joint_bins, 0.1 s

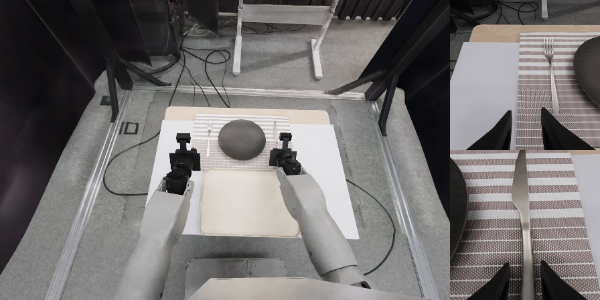R joints 1 -5 12 78 -17 -29 -16, 589 -176 20, 71 -5 -70, -7 -100 0, 29. L joints -13 12 -12 -101 16 31 -14, 541 188 135, 82 -3 -58, -3 -100 0, 27. Torso joints -277. Base. Head 0 64. Camera 161 59 875, 46 -1 -89, -1 -100 0

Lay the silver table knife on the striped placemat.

128 128 128 131 128 125 128 86 128 128 128 128 128 128 128 80 128 128 128 128 128 128
